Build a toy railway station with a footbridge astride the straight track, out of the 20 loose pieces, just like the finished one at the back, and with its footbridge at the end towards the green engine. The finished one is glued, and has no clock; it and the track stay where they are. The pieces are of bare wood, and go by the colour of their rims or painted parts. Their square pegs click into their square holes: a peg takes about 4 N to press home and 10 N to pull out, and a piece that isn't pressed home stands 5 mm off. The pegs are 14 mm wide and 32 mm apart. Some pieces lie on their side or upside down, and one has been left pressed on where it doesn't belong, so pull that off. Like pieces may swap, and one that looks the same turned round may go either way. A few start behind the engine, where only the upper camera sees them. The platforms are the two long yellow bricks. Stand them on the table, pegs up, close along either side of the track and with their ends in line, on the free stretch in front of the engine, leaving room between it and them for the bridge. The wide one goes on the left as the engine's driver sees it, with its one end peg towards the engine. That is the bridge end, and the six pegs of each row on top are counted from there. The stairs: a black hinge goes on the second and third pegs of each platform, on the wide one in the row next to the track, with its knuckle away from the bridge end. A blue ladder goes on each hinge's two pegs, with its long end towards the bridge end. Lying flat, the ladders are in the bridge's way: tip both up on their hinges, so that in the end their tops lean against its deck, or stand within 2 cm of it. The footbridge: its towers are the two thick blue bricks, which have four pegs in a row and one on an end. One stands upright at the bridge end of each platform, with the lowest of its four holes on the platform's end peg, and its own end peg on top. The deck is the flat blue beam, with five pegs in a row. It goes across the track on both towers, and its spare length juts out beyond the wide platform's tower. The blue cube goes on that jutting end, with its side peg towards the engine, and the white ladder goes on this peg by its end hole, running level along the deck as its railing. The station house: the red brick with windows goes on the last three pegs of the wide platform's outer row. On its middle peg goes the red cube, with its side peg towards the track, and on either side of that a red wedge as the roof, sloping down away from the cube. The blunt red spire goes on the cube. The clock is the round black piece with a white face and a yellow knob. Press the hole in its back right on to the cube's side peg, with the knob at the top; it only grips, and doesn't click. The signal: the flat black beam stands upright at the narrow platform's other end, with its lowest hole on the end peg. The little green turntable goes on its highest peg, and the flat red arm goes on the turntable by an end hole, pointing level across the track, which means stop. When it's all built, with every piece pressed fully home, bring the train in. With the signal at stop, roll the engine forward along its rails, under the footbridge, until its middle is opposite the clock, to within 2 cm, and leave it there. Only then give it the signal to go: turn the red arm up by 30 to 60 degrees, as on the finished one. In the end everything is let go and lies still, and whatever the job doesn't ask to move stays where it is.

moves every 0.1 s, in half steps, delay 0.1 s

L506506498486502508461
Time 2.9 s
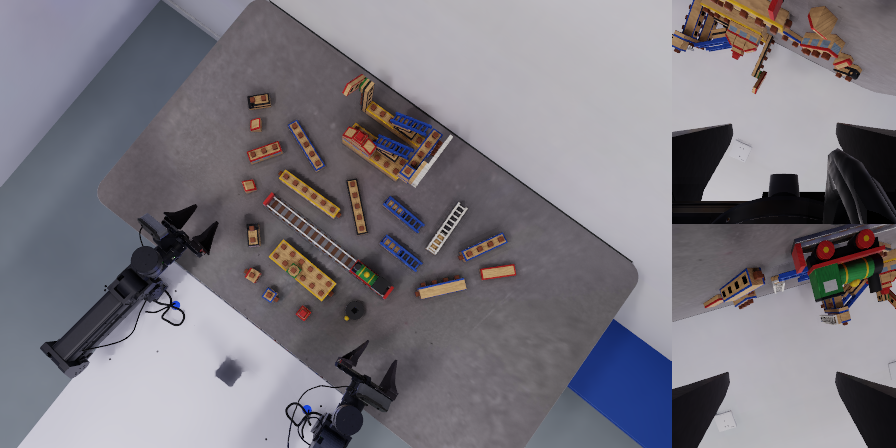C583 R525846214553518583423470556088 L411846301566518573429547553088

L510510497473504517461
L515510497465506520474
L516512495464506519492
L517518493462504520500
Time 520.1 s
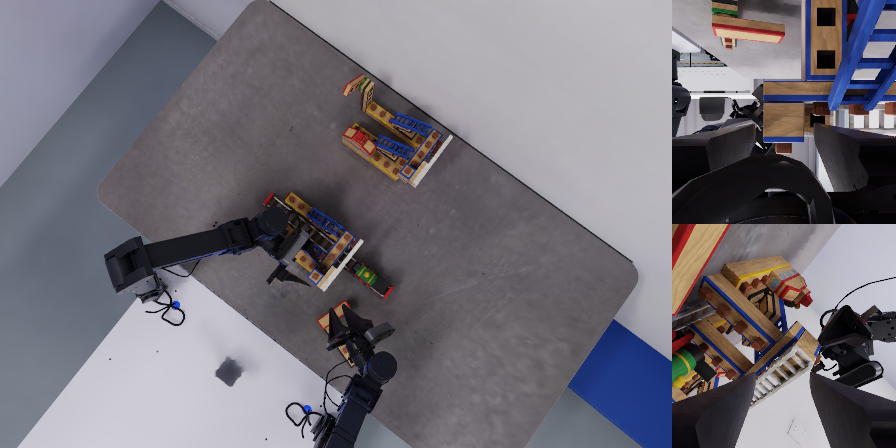C583 R497844241455522587432429482045 L486840261574537443560503580048

R519508523504484458500
R520508528502480459500
R521508529501478460500 L486484508
R520510528502476462500 L473470517
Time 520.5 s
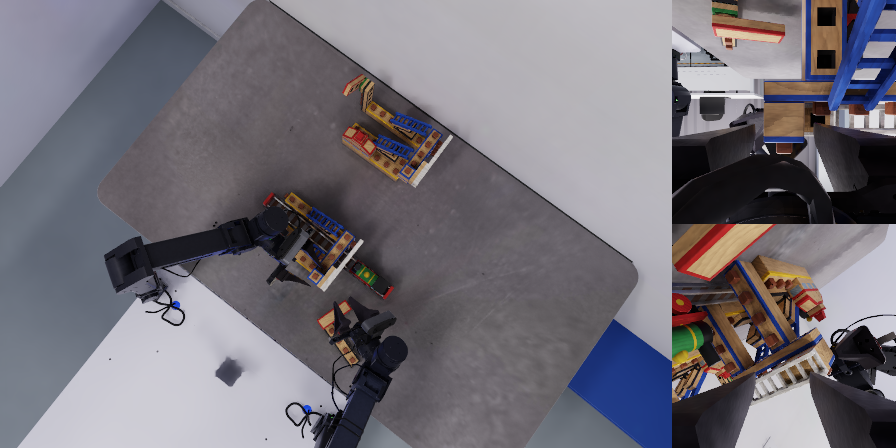C583 R501845246452532582419448473045 L486840261574537443560503580048

R516508525503476466500 L456464500505498504500
R514508522505476469500 L444470477509498506500
R510506517504480475500 L447482467510498507500
R510506517504480478500 L466496453513502511500
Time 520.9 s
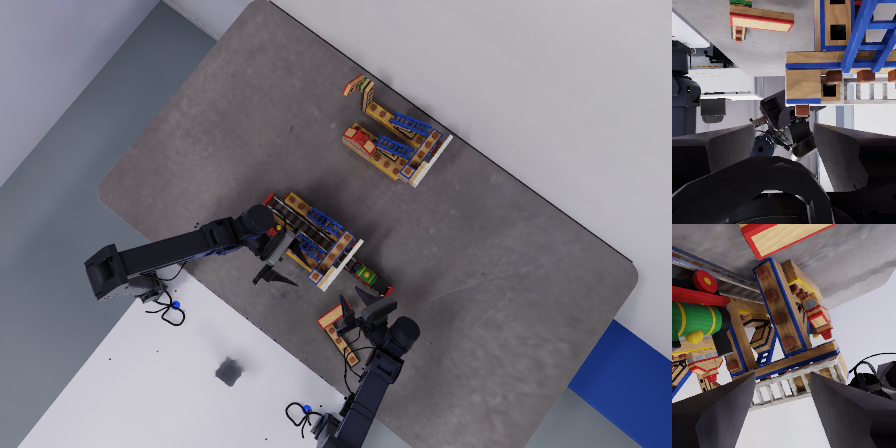C583 R504847251448540576415465460045 L478832260574539445559500580048

R510504517503480480500 L483502436515506514500
R510504517503480480500 L489502427516510515500
R510504520504478482500 L503500429517510513500
R509506523504476482500 L515502429517512513500
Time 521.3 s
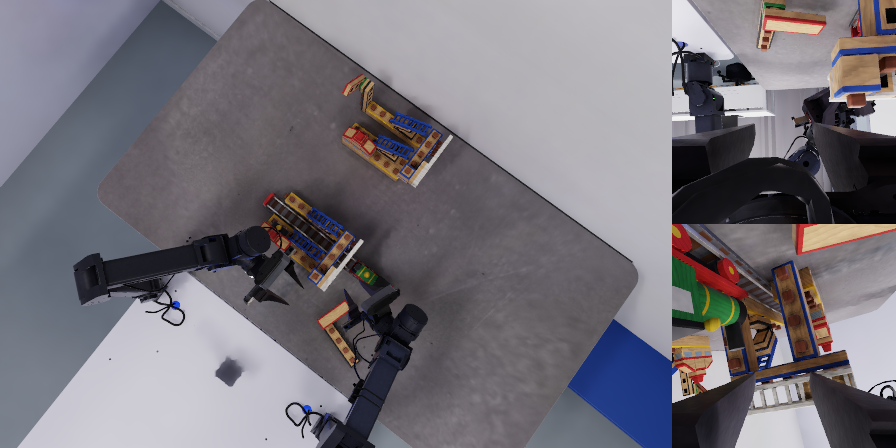C583 R507847255445545570417477449045 L474831247568549445564498577048

R508506521504476482500 L523506429517514513500
R503504510502484489500 L514510458510508510500
R504506522503484490500 L518514460510506510500
R508508539505480489500 L528516450513508511500
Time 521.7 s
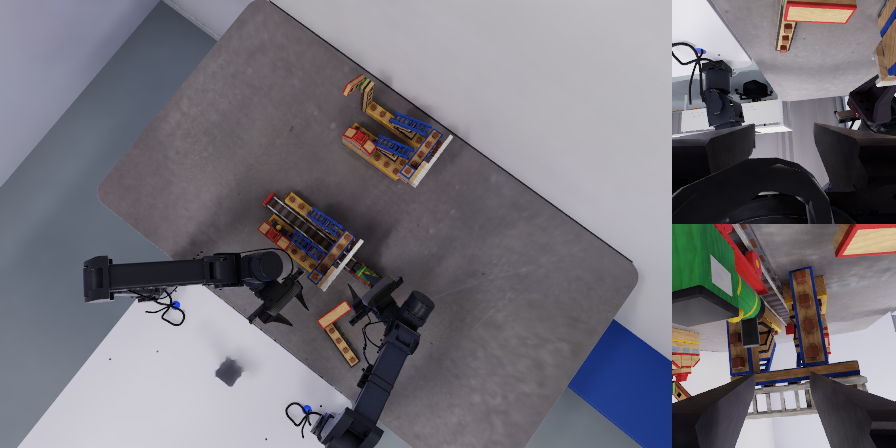C583 R509848259441548565422486439045 L478830236560557444570496571048

R511510549506476488500 L535520433517512513500
R503506528504484492500 L519518459511508509500
R499510536504488495500 L522530469513504511500
R500512554505488496500 L534542465515504514500
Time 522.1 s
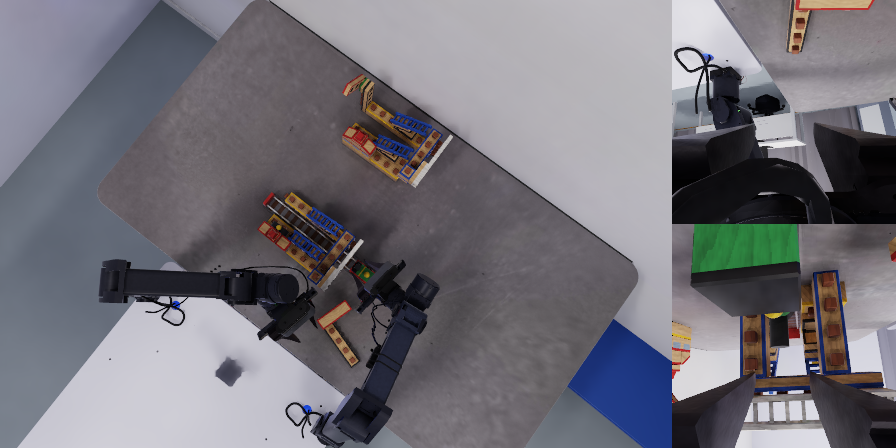C583 R511850266437550560429494430045 L483832226553564444575495566048

R501518569506486495500 L542552452517506517500
R499512540502492499500 L537564463517504520500
R497504512 L535570477516502518500
L534576483516502518500
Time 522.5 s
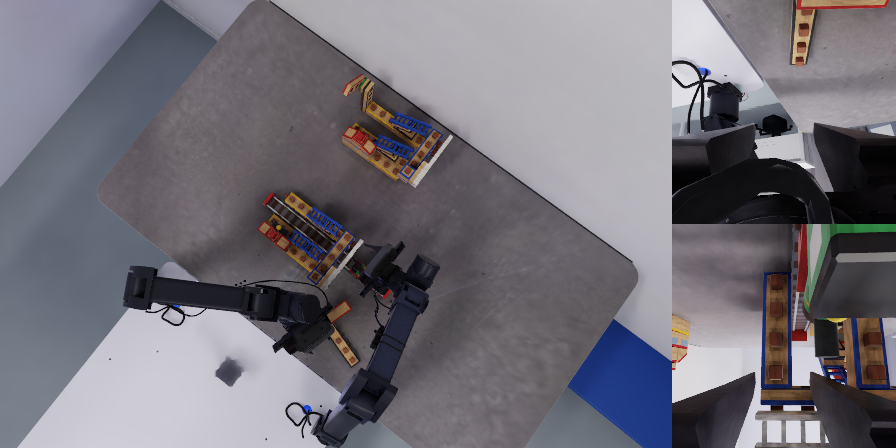C583 R511852276435550558433499426045 L490841218544574449578496562048

L522550489511500512500
L520552493510500510500
L526560496511500512500
L529574496512500513500
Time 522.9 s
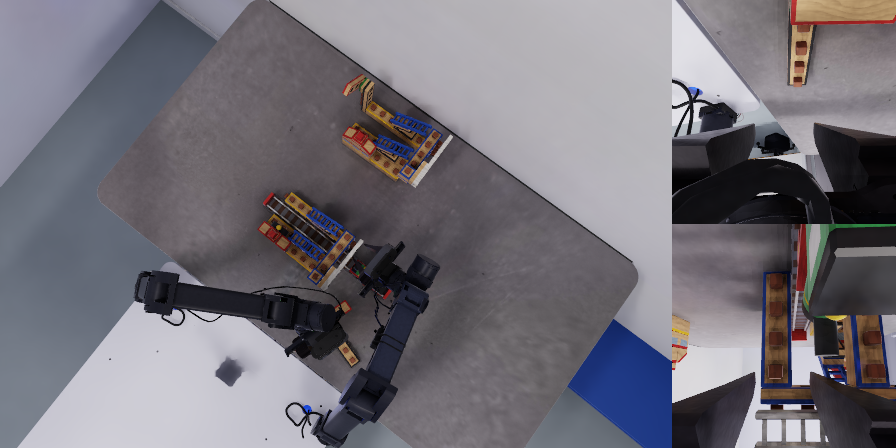C583 R511852276435550557433498426045 L496851216538580453579498562048

L516558495509500513500
L515544497507500507500
L515538494506500505500
L514542495506500505500
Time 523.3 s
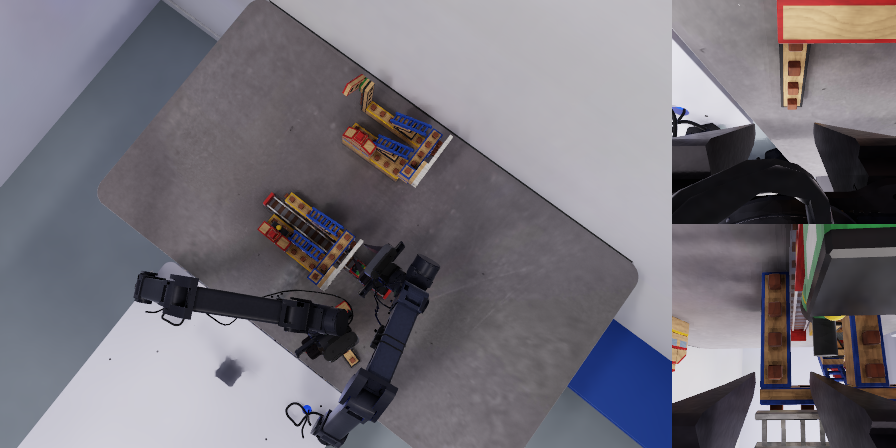C583 R511852276435550557433498426045 L499860216533584457579500561048

L509538496506500505500
L508530497505500506500
L508526497504500505500
L505528496
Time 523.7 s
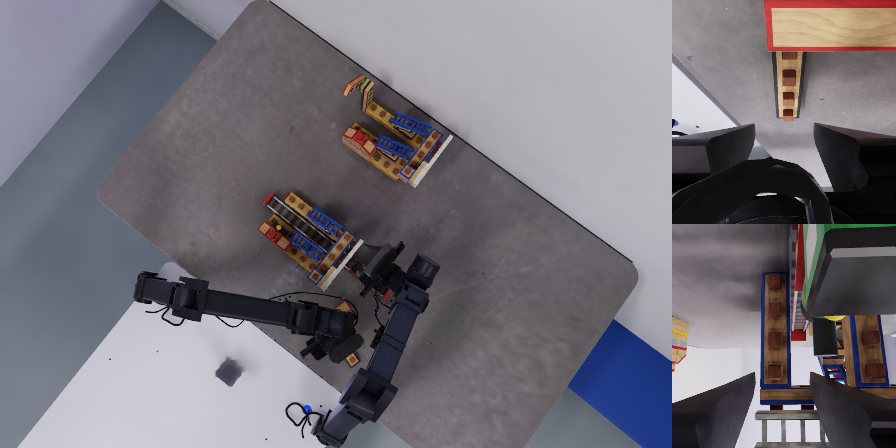C583 R511852276435550557433498426045 L502864215531586459579500561048

L503528498505500504500
L506526495
L505522496
L503518498
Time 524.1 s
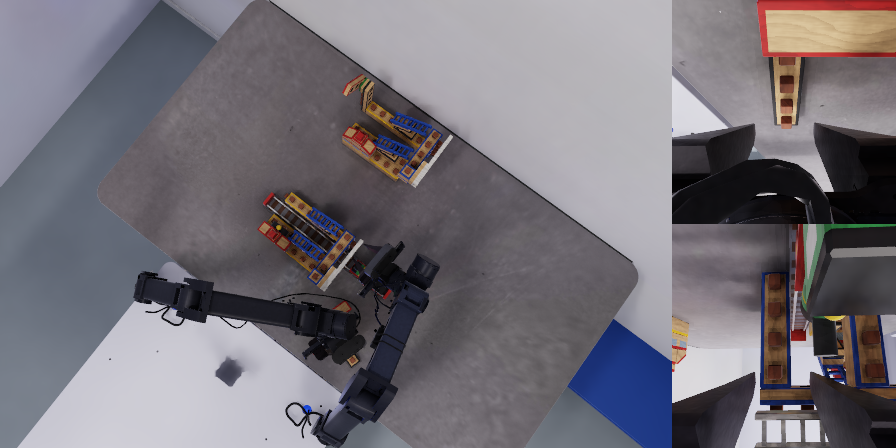C583 R511852276435550557433498426045 L502867215530587460579501561048

L502514499
L502512499
L502512499
L500512500
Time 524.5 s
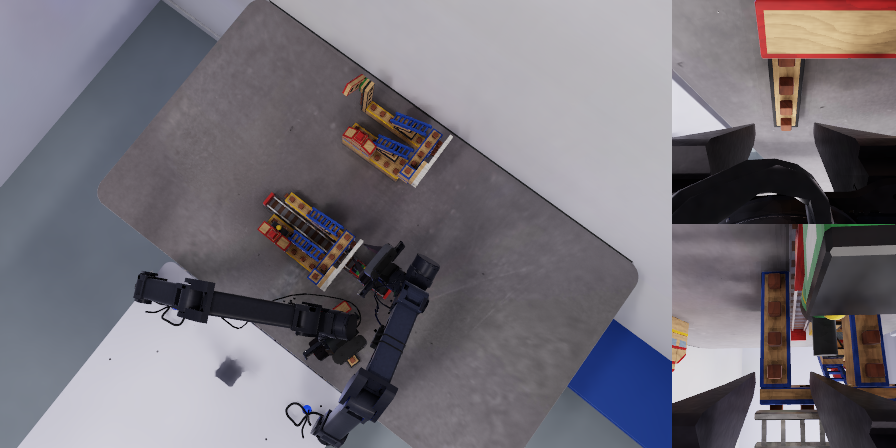C583 R511852276435550557433498426045 L503868215530587460579501561048

L500512500
L500508500
L500506497
L499502498
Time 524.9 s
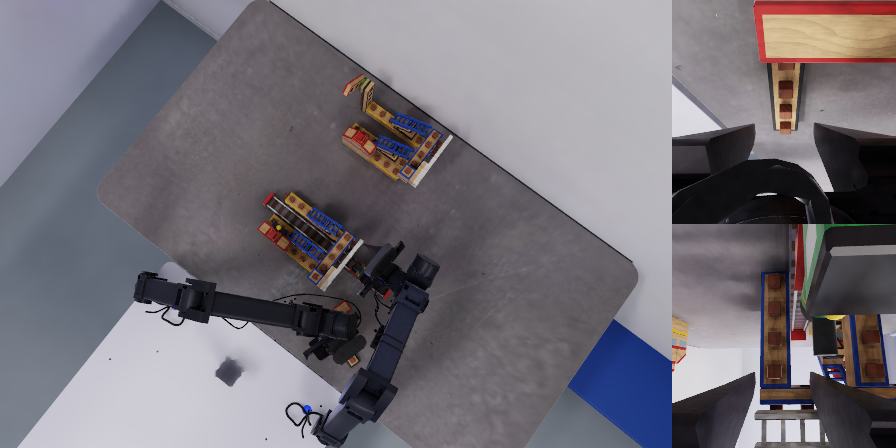C583 R511852276435550557433498426045 L503869215530587461579500562048

hold
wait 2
R489510515502498499500 L506518495501498502500
R483516527502496499500 L510532493
R479518532500496497500 L510540490
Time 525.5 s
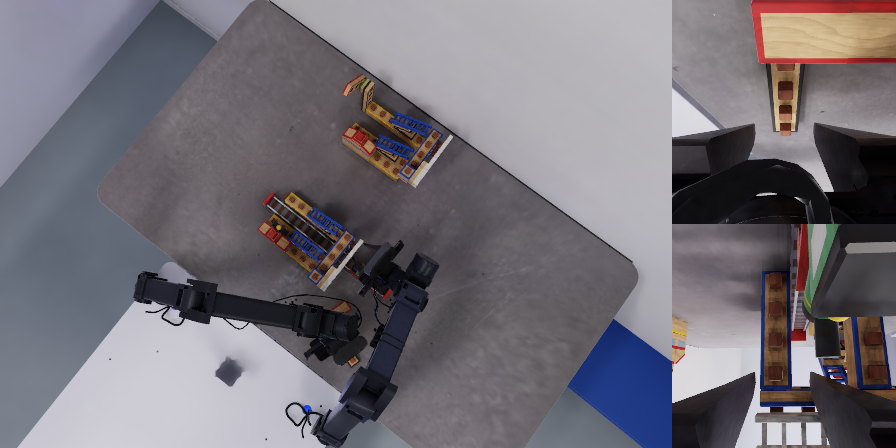C583 R510853277434549557434498425045 L503871214530587462579500561048

R487514527500498497500 L509532491
R494512519 L508520494501498502500
R495512514 L506516495
R494512512 L504514495
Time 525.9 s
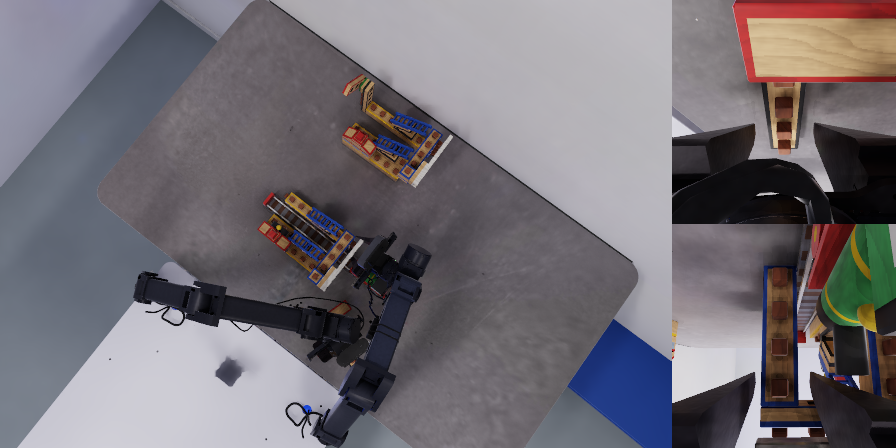C583 R506855281433549555436499423045 L505877213529588462579500562048

R493512510 L502516496
R494516509 L504516495
R494516509 L504516495
R494516509 L504516495
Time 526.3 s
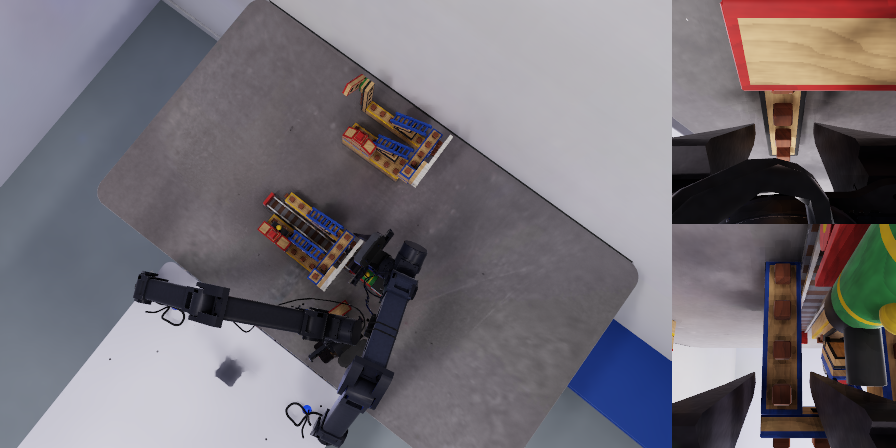C583 R504856283433549556436500423045 L505879212529588463579500562048

R498512504499502498460 L502510496498500501460
R501510502499502498460 L502504499500500500460
R504508499497502500469 L502498499499500498465
R502508499497502500470 L502498499499498498470
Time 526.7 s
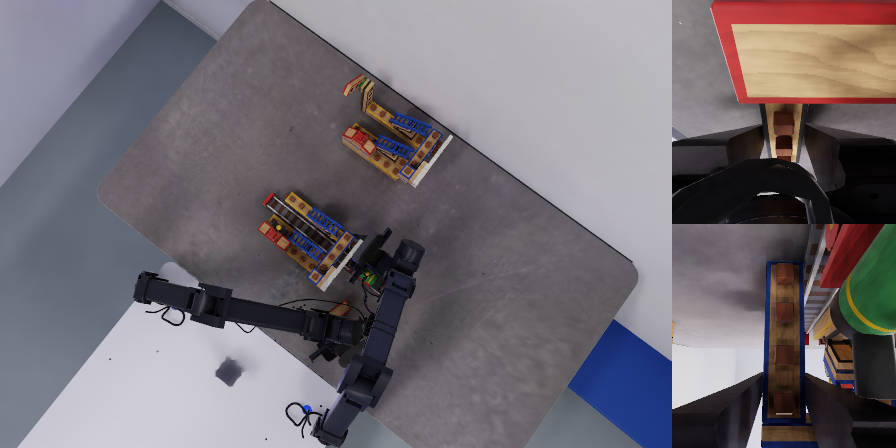C583 R504857284433549556436500423032 L505881212529588463579501562031

R502508499497500500470 L502498499497498500470
R502508499 L502498499500500500470
R502506499
R502506499
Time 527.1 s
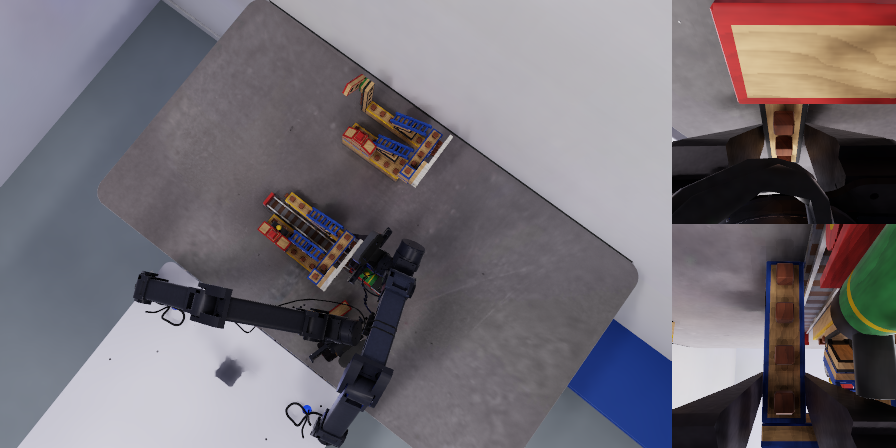C583 R504857284433549556436500423032 L506881212529588463578500562031

R502506499
R502506499
R502506499
R502506499
R502506499
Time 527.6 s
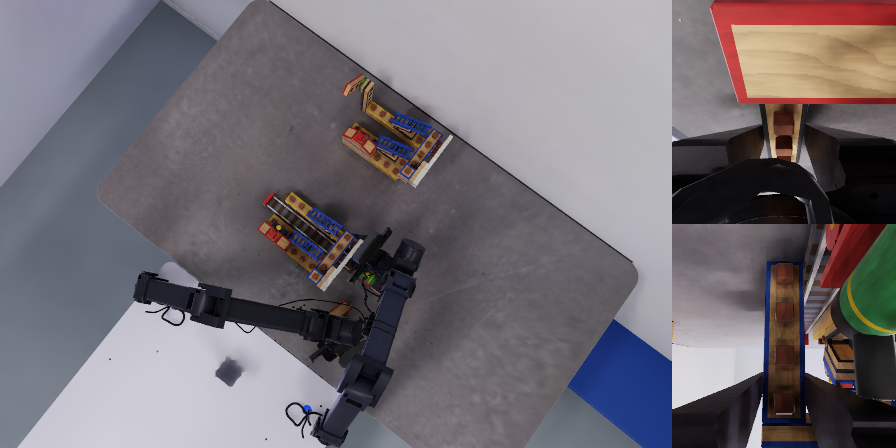C583 R504857284433549556436500423032 L506881212529588463579500562031

R502504499
R502504499
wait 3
L496478501
L490458503498498501490
L457438509496492505490
L432426512491488509490
L423438514490488510490
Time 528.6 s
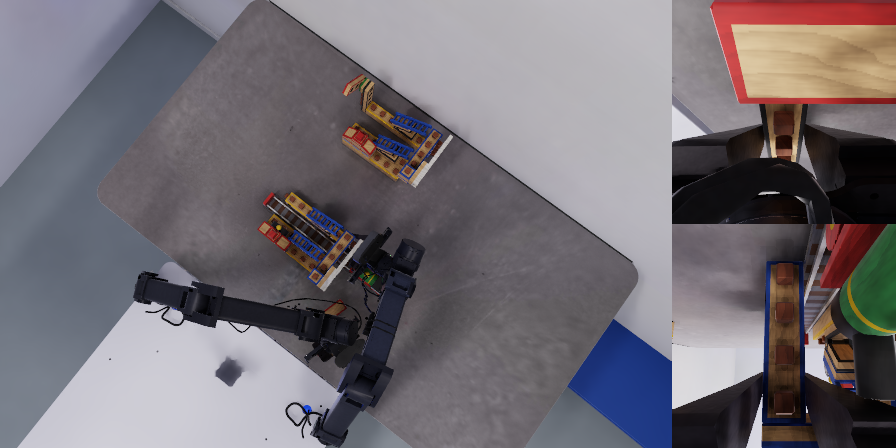C583 R504857284432549556436499423032 L501874213527589463577503564031

L427452516491488509490
L431458518493486507490
L459470512494490502490
L462468515493490500490
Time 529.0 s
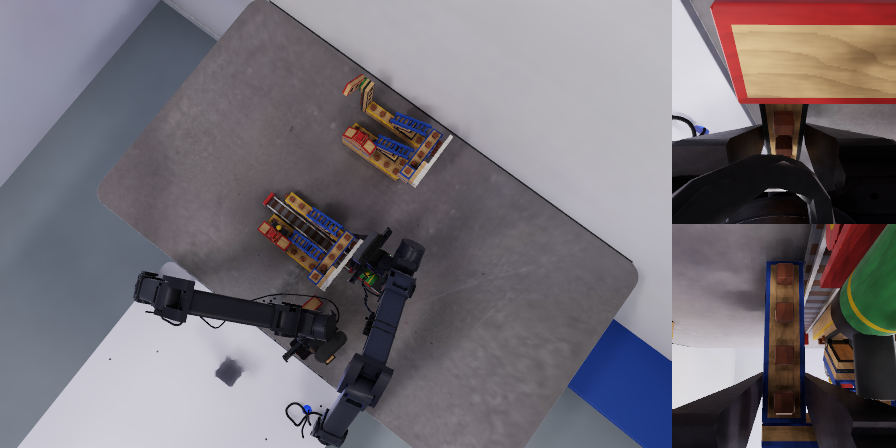C583 R504857284432549556436499423032 L487866215525588461572510569031

L451466521491486501490
L440454526490482503490
L465464516493488500490
L466470525491484501490
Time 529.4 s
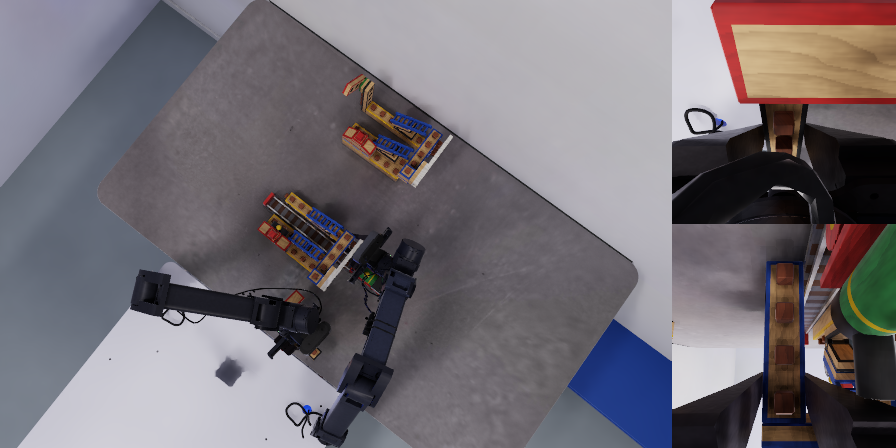C583 R504857284432549556436499423032 L478860219527587459566515574031

L455470537488478501490
L451460545488474501490
L461458548486472498490
L460464554486468498490
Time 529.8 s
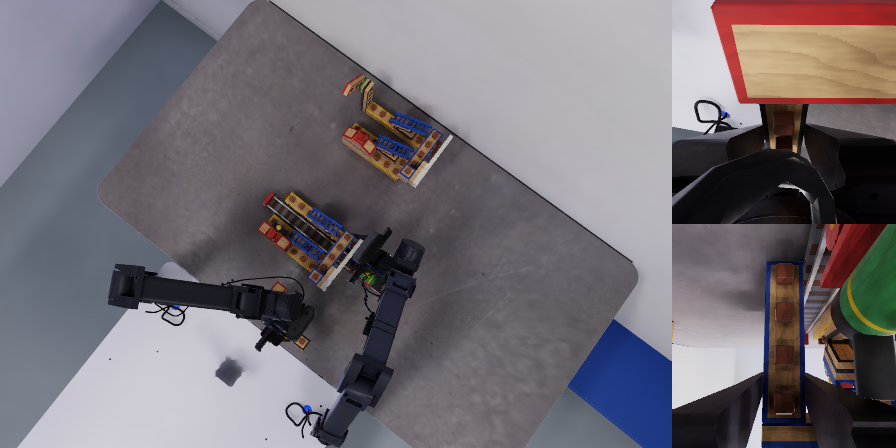C583 R504857284432549556436499423032 L469854225531585457555521581031

L472474543490474500490
L478474545489472498490
L474474553486468498490
L473472569486460498490
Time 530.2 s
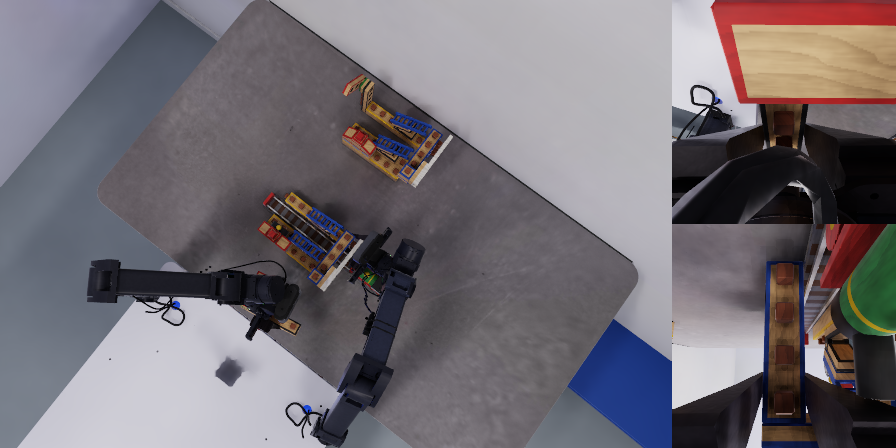C583 R504857284432549556436499423031 L463850235538582458539527588032

L481472569485460496490
L482474567485460496490
L482474567485460496490
L482474567486460495490
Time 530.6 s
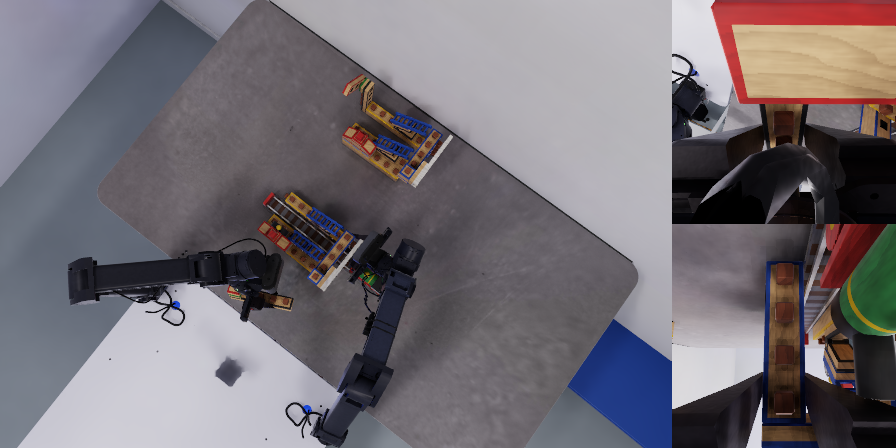C583 R504857284432549556436499423031 L458846248549578462516535592032

L482476567486460495490
L484478566486460495490
L485478565485460496490
L487480567483460497490
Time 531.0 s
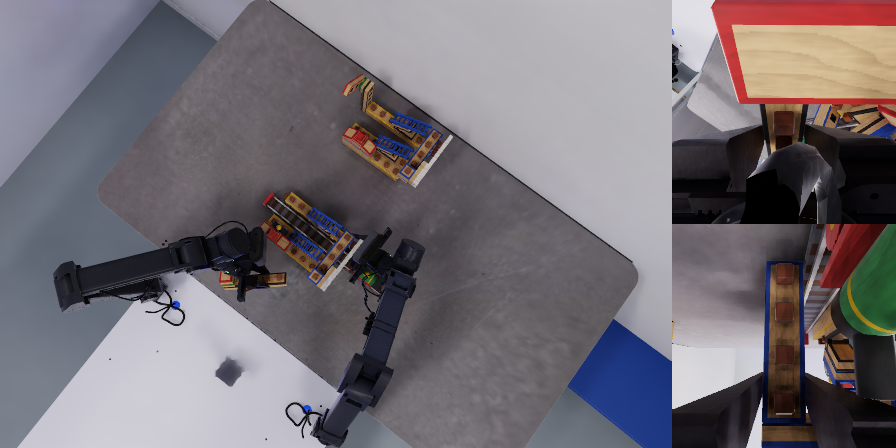C583 R504857284432549556436499423031 L454843261559575469492544590032

L487482567483460497490
L487486564483462500490
L490488561481462501490
L491490563480462502490
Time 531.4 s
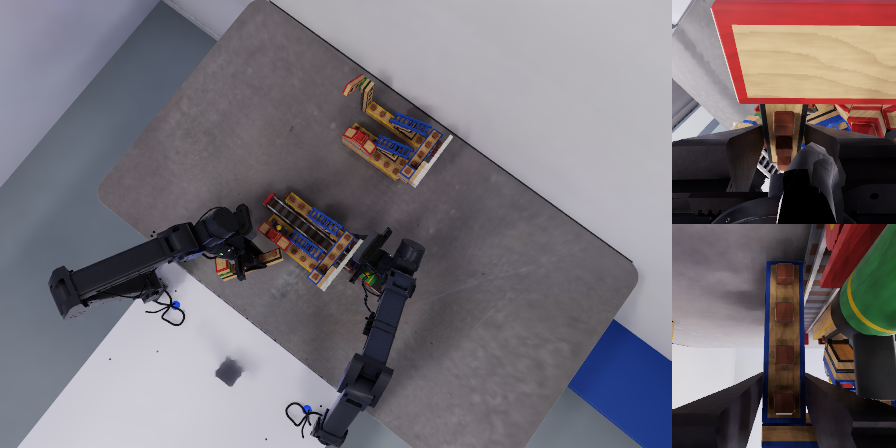C583 R504857284432549556436499423031 L451841273565572476470553579032

L494490564478464504490
L494492564476466505490
L495492561476466505490
L496496560476466505490
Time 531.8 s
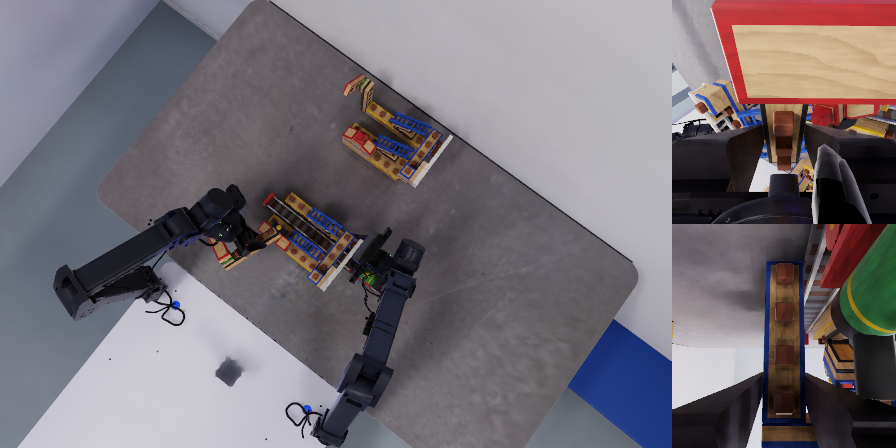C583 R504857284433549556436499423031 L450841284567572481451562562032

L498496558474468504490
L498498558472468506490
L498500558472468506490
L500502557472470506490
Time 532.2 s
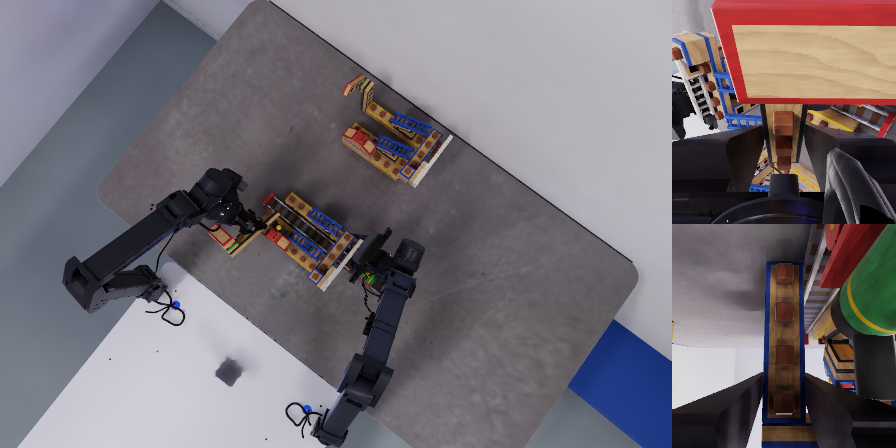C583 R504857284433549556436499423031 L449842295568572483438568539032

L500504557470470507490
L500504554469472505490
L500506552469472505490
L501510549467474506490
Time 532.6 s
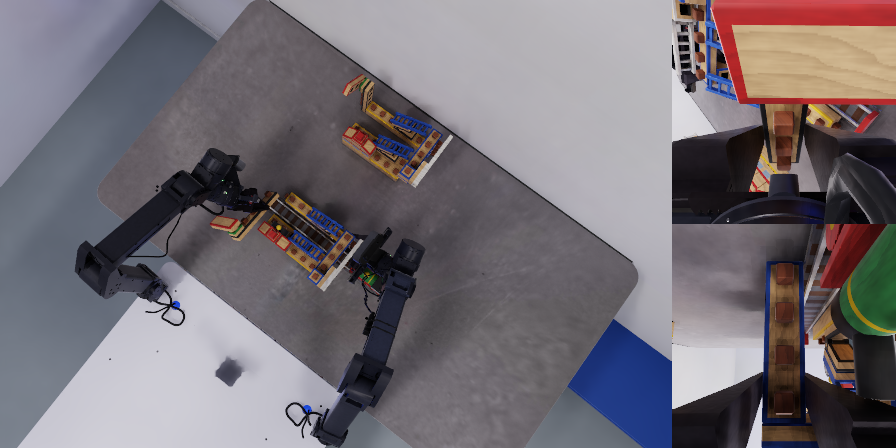C583 R504857284433549556436499423031 L449843305568571481430570513032

L501510546466474507490
L501514542465476506490
L500514537465478506490
L499518533463478507490
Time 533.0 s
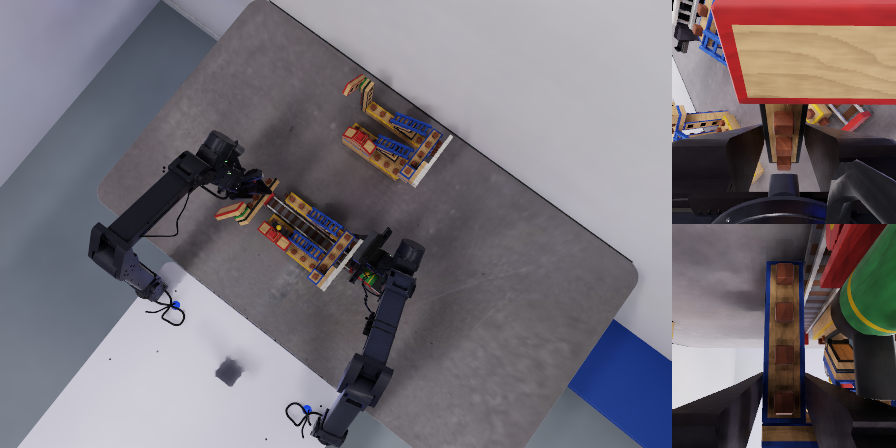C583 R504857284433549556436499423031 L450846313568570477427567486032

L500518530463478507490
L499520523461480508490
L500522520461482508490
L501524514460484509490
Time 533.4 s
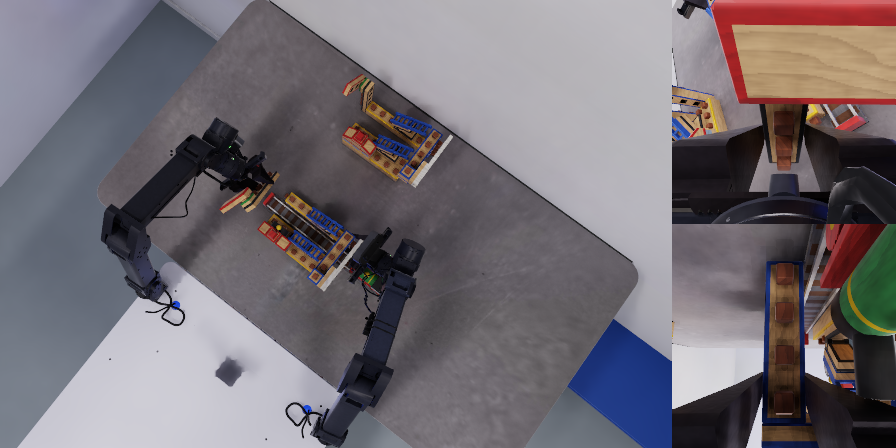C583 R504857284433549556436499423031 L451851318568567469427557462032

L499526513460484509490
L499528506460484509490
L500528503460484509490
L501528502458486511490
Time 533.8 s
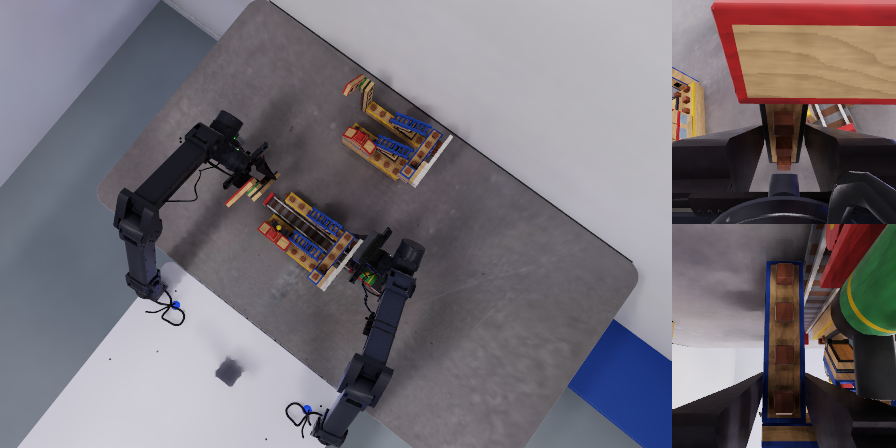C583 R504857284433549556436499423031 L452856320568562460429541443032

L501528502458486511490
L499528498457486512490
L499528498457484512490
L499528498458486511490
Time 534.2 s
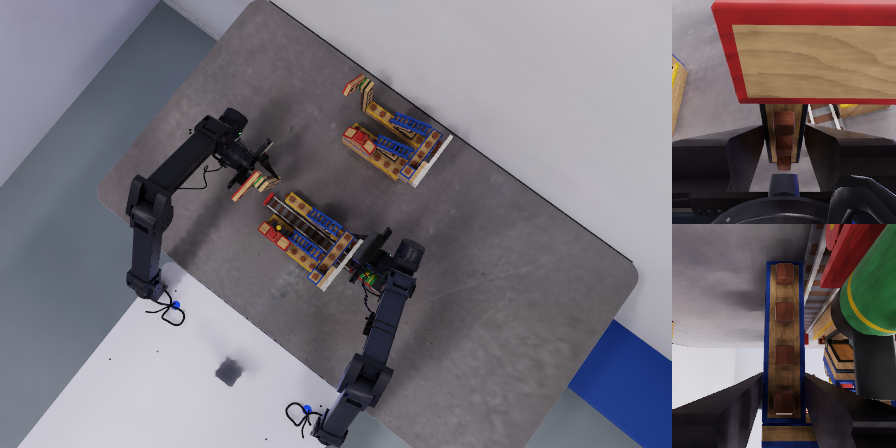C583 R504857284433549556436499423031 L453862320567555451432521430032

L499526498463488510490
L500518497470490510490
L501512494480492507490
L503508493488494504490
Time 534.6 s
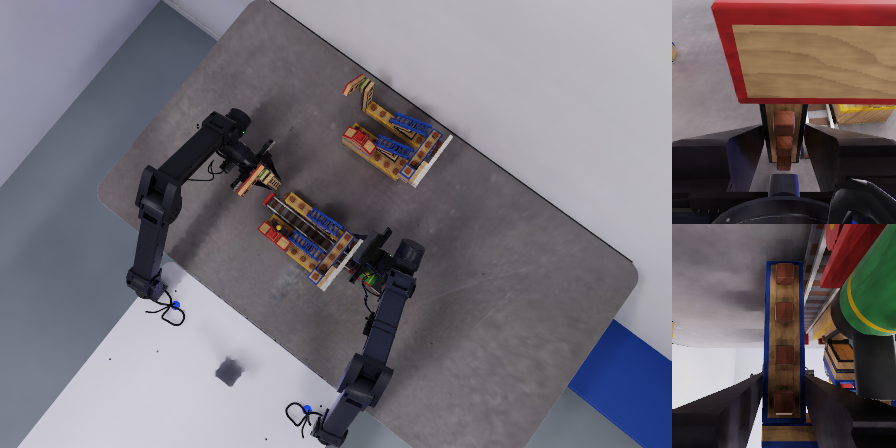C583 R504857284433549556436499423031 L453866321568549446436503423032

L503510490490496503490
L505514489490498503490
L505514489490498503490
L503510490492498503490
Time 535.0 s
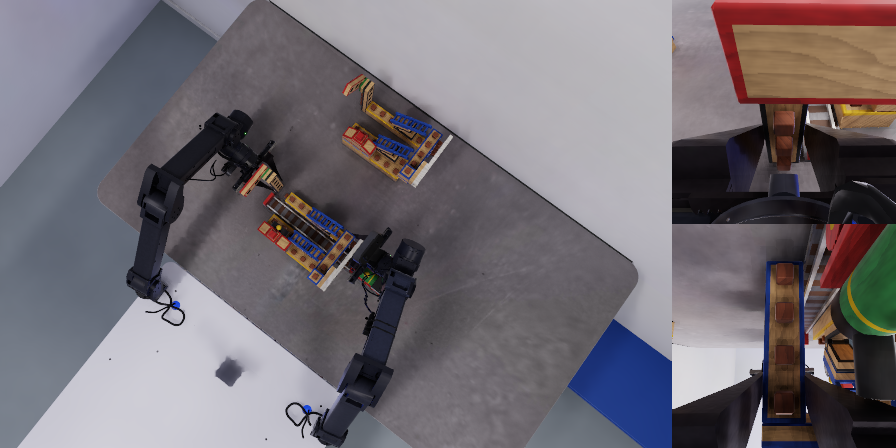C583 R504857284433549556436499423031 L455868320569548445438499422032

L501504492494500502490
L497502492
L497500492
L495498494
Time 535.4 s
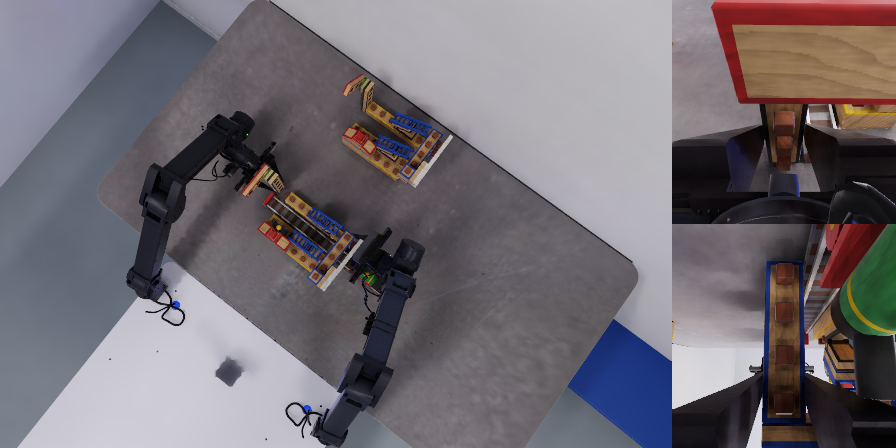C583 R504857284433549556436499423031 L455870320569547445438498421032

L496498495
L496498495
L496498495
hold
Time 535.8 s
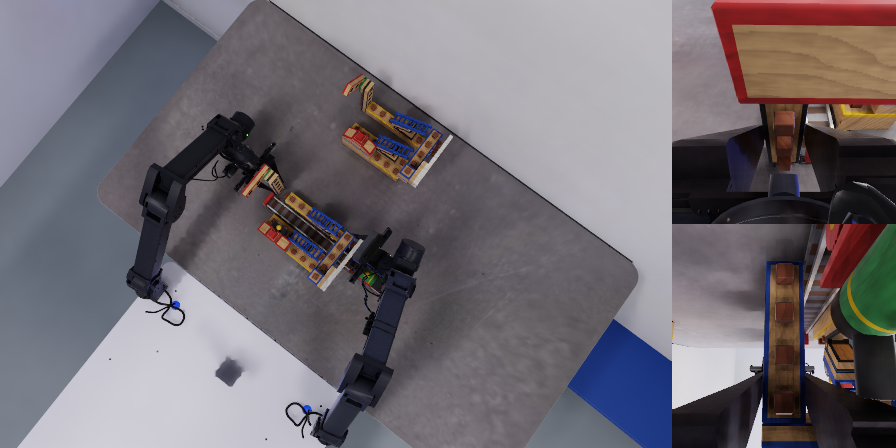C583 R504857284433549556436499423031 L455869319568547444438496421032

hold
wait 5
R502506499496502498490 L505504496
R502514496493502497490 L511508492
R502512496 L514508492
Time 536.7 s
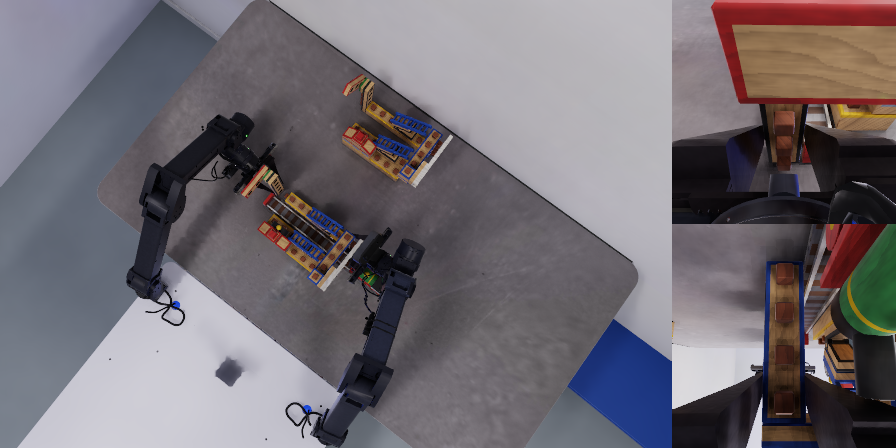C583 R504857284433549556436499423031 L455870318568546444438496421032

R502512496 L513506493
R502512496 L509502496
R502512496 L509502496
R502512496 L508502494
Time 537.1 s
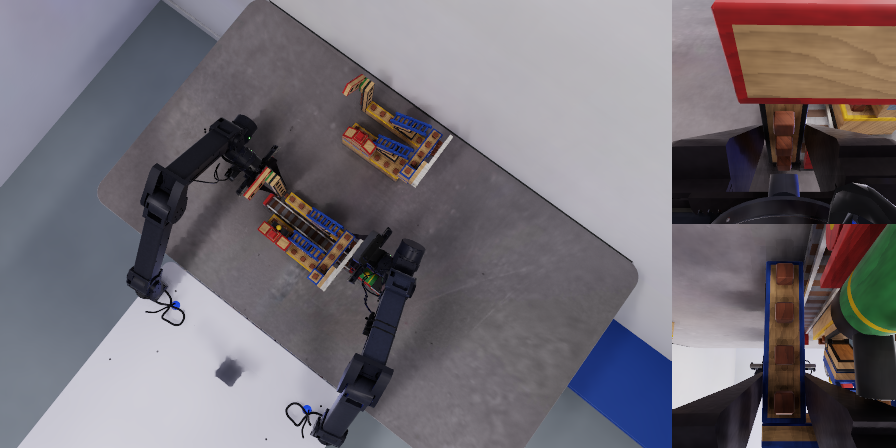C583 R504857284433549556436499423031 L457871317569546444438496421032

R502512496 L508502494
R502512496 L506502495
R502512496 L508502494
R502512496 L508502494
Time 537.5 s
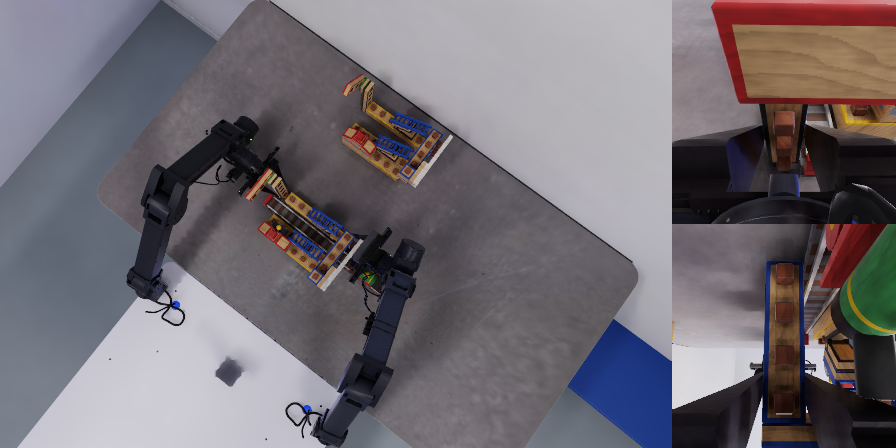C583 R504857284433549556436499423031 L458871316569545444438496421032

R502512496 L510502493
R502512496 L506502495
R502512496 L505502496
R502512496
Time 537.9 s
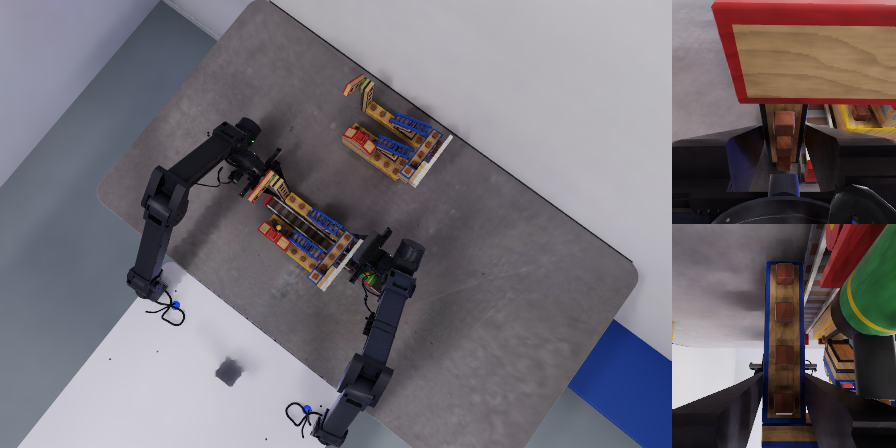C583 R504857284433549556436499423031 L459871315569545444438496421032

R502512496
R502512496
R502512496
R502512496
R502512496
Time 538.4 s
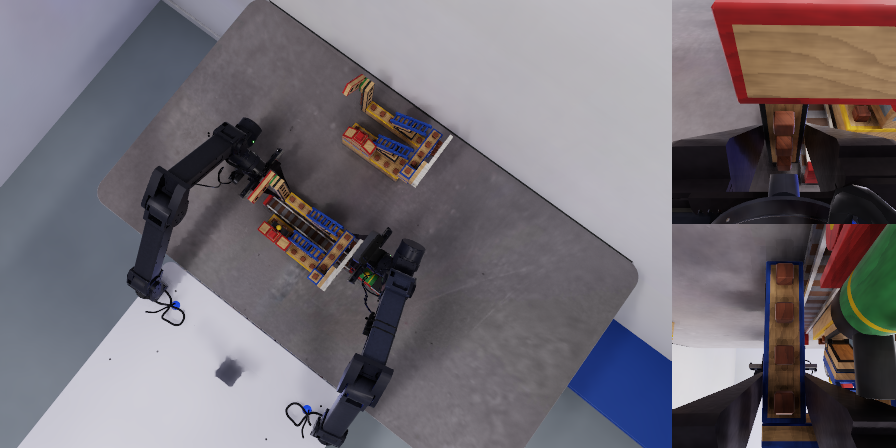C583 R504857284433549556436499423031 L459871315569546444438496422032

R502512496
R502512496
R502512496
R502512496
R502512496
R503528490489502495490 L507496493498500497490
R505544486483504493490 L515492484496502495490
R503542488484504495490 L520488480494502495490
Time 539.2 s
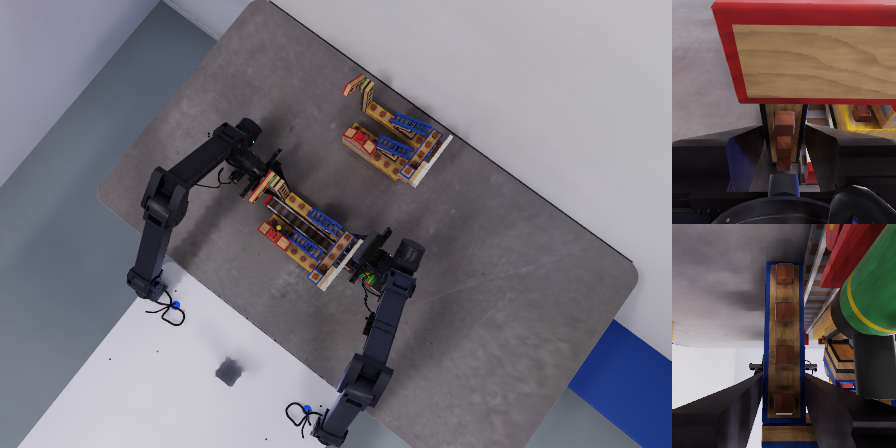C583 R504857284433549556436499423031 L459871315569546444438496421032

R501538487484504495490 L522484476494500495490
R501536487485502493490 L522484476494504492490
R502538489485502493490 L520484480494508492490
R502538489485502493490 L515484484490506490490
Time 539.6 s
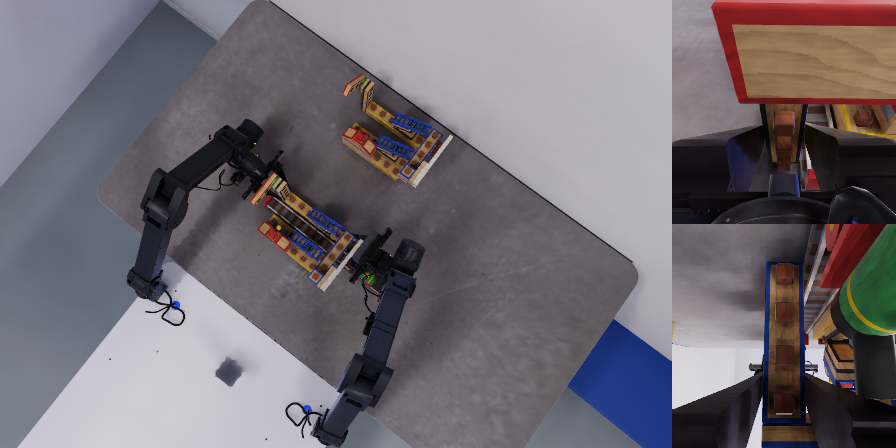C583 R504857284433549555436499423031 L460871314568547444439496421032

R499536488485504493490 L514486485488504487490
R499534488485504493490 L514486482488500487490
R502538489485502493490 L514484482489498488490
R502538489485502493490 L510488490494498492490
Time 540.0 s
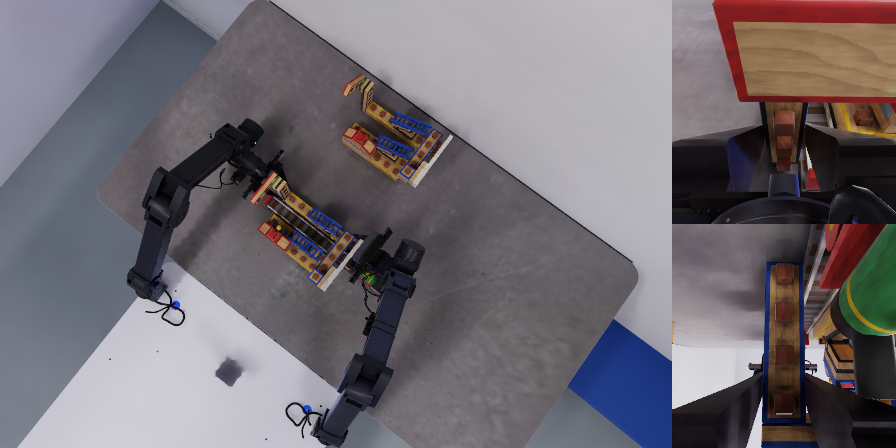C583 R504857284433549556436499423031 L460871314569546444438496421032

R505534489485504493490 L505494496499500498490
R504526492489504495490 L503494498
R503522493492502496490 L502496499
R502516496493502497490 L500498500
R500510497496500498490 L500498500500500500490
